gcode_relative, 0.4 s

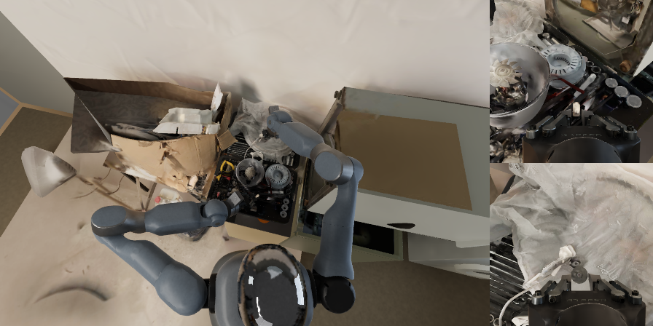R 701 -108 96, 30 3 -95, 11 -99 0, 26. L 375 -22 84, 39 -59 -71, -83 -56 0, 16. Camera 67 55 1201, 40 -2 -92, -4 -100 1

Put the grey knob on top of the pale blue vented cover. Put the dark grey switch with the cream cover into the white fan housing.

T1 G91 G1 X-55.2 Y-14.5 Z2.6 A-2.2 B2.1 C5.7 S0.0
T2 G91 G1 X20.3 Y3.5 Z48.3 A-0.1 B0.1 C-7.3 S0.0
